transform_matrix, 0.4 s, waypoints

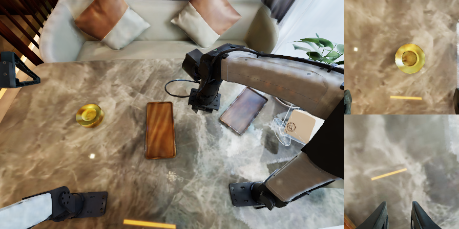R 295 -132 72, -2 -3 -100, -30 -95 4, 25. L 279 352 291, 44 -2 -90, 0 -100 2, 98. Camera 53 5 544, 44 -5 -90, -5 -100 3
right matrix: 0.954 -0.300 -0.018 0.295 -0.300 -0.953 -0.034 -0.132 -0.007 0.038 -0.999 0.072; gripper: 0.025
left matrix: 0.900 0.003 0.437 0.279 0.012 -1.000 -0.018 0.352 0.437 0.022 -0.899 0.291; gripper: 0.098

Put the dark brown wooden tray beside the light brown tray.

right matrix: 0.908 -0.420 -0.011 0.312 -0.420 -0.908 -0.001 -0.181 -0.010 0.006 -1.000 0.097; gripper: 0.026
